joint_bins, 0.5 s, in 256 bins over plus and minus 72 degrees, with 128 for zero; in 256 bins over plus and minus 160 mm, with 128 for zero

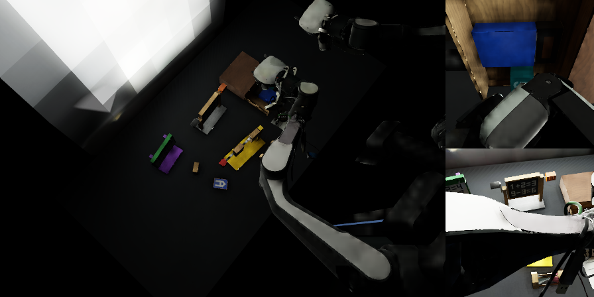R joints -1 -38 43 -61 -57 -16, 415 -353 185, 6 17 -98, 95 -30 1, 39, tips -48 -104 67, -48 -39 72, -30 -74 2, -42 -74 -12, -52 -71 -29. L joints 30 -122 99 87 59 -49, 454 -218 63, 1 -49 -87, 100 3 0, 30, tips 11 -97 78, 11 -41 79, 18 -73 14, 36 -72 6, 55 -70 -2. Camera 239 317 1011, 19 -21 -96, -76 -65 0

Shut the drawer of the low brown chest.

119 131 123 128 147 122 95 128 128 128 128 128 128 128 128 128 128 128 128 128 128 128 120 144 111 117 131 141 98 128 128 128 128 128 128 128 128 128 128 128 128 128 128 128
